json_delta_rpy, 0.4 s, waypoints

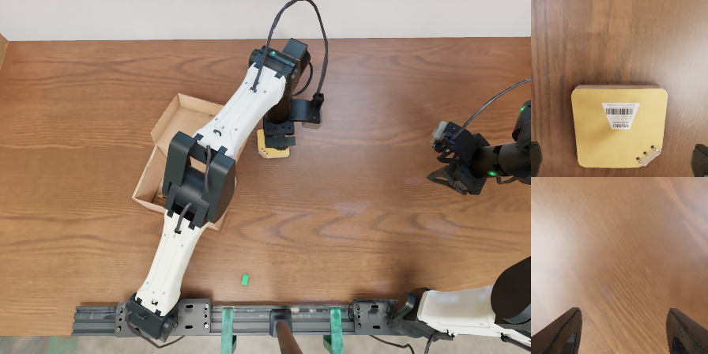R 298 -331 145, 22 35 -91, 82 -57 -2, 49. L 424 -2 73, -1 -10 -99, -100 -4 2, 89. Camera 65 33 785, 32 0 -95, 0 -100 0

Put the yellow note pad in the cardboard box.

{"right": {"position": {"x": 0.1, "y": 0.1, "z": 0.0}}, "left": {"position": {"x": -4.4, "y": -1.5, "z": -58.8}, "rotation": {"roll": 0.8, "pitch": -0.3, "yaw": 0.8}}}
